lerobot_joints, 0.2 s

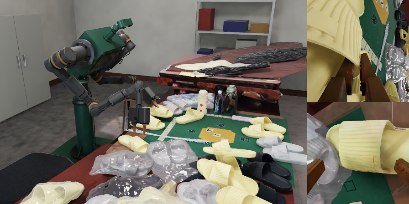R joints 164 -115 63 81 -27 -120 -44, 401 -269 104, 11 -29 -95, -91 36 -21, 72. L joints -91 -122 134 -126 38 46 -52, 365 157 105, 76 -28 -59, 37 -55 74, 5. Camera 1007 -1675 853, -32 88 -34, 94 35 0
{"right_j1.pos": 164.2, "right_j2.pos": -114.6, "right_j3.pos": 62.8, "right_j4.pos": 81.3, "right_j5.pos": -26.8, "right_j6.pos": -119.9, "right_j7.pos": -44.0, "right_grip.pos": 100, "left_j1.pos": -90.8, "left_j2.pos": -122.2, "left_j3.pos": 134.4, "left_j4.pos": -126.2, "left_j5.pos": 38.3, "left_j6.pos": 46.3, "left_j7.pos": -51.9, "left_grip.pos": 8}

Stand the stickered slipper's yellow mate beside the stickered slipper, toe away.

{"right_j1.pos": 164.2, "right_j2.pos": -114.6, "right_j3.pos": 62.8, "right_j4.pos": 81.3, "right_j5.pos": -26.8, "right_j6.pos": -119.9, "right_j7.pos": -44.0, "right_grip.pos": 100, "left_j1.pos": -90.1, "left_j2.pos": -122.7, "left_j3.pos": 134.3, "left_j4.pos": -125.4, "left_j5.pos": 38.2, "left_j6.pos": 44.8, "left_j7.pos": -52.5, "left_grip.pos": 0}
